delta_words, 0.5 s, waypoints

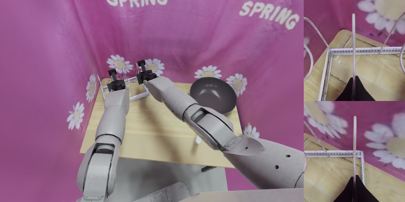R -73 767 683, -34 60 73, 91 2 41, 3. L -241 767 605, -35 62 70, 91 6 41, 3. Base. Head -20 58. Camera 946, 0 85 53, 100 0 0

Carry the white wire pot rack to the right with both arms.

R right 10 up 18 near 14 tipnear 2 ccw 1 tipright 1 close 3 L right 14 up 11 near 15 tipnear 3 ccw 1 tipright 1 close 3 B500500500
